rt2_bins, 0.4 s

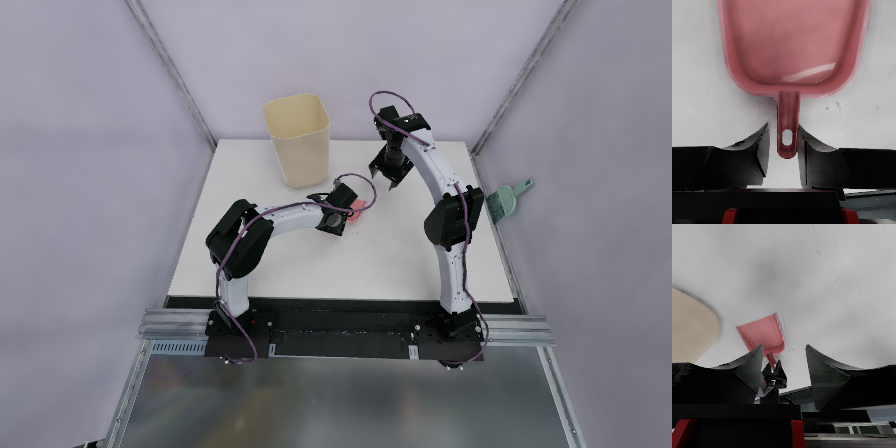R 436 -127 160, 29 -8 -95, -62 -78 -13, 62. L 322 40 26, 47 -10 -88, -28 -96 -4, 40. Camera -121 12 835, 50 2 -87, 2 -100 -1

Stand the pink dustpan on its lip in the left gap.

0 128 128 128 128 128 128 89 128 128 128 128 129 128 147
